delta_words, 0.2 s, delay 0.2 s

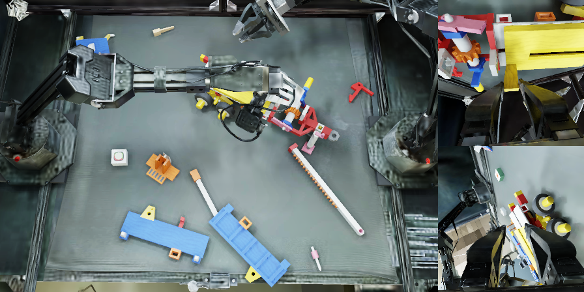R 56 861 624, -82 48 -30, 51 86 -1, 27. L 141 862 489, 24 87 43, -88 0 48, 22. Camera 993, 0 93 35, 100 0 0

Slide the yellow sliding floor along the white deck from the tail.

R right 0 tipaway 0 close 1 L right 13 up 1 near 7 tipaway 0 close 22
